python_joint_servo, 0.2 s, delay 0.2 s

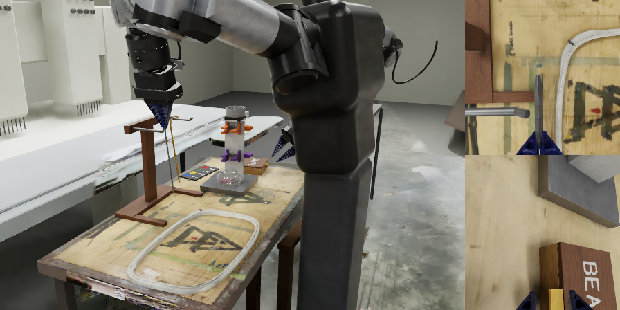R joints 18 -85 30 -106 9 -32 -104, 234 -266 55, 37 75 -55, 70 16 70, 23. L joints -72 103 -55 -122 117 71 131, 303 240 267, 6 -33 -94, -99 -15 -1, 4. Camera -344 993 497, 49 -82 -30, -86 -52 0
right.servo_j([0.315, -1.475, 0.526, -1.843, 0.151, -0.566, -1.818])
right.gripper.move(0.023)
left.servo_j([-1.259, 1.800, -0.956, -2.136, 2.039, 1.236, 2.278])
left.gripper.move(0.004)

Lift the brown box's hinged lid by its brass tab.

right.servo_j([0.330, -1.462, 0.509, -1.815, 0.146, -0.597, -1.842])
right.gripper.move(0.024)
left.servo_j([-1.258, 1.739, -0.962, -2.017, 2.034, 1.277, 2.338])
left.gripper.move(0.000)
